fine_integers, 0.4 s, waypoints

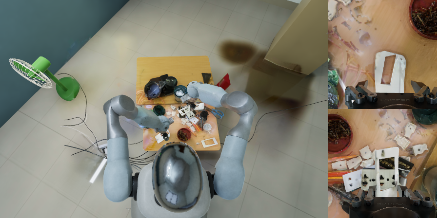R 549 -174 109, 1 -2 -100, 89 45 0, 44. L 359 38 19, 0 0 -100, -84 -55 0, 90. Camera 4 32 1358, 40 -1 -92, -2 -100 0
54912,-17369,10887,16297,26620,-106,4448,35939,3838,1920,-27617,14972,-58,8956

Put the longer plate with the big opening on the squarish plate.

51881,-13742,10725,15915,26959,-35,3342,35853,3636,1342,-27593,15063,-44,8916
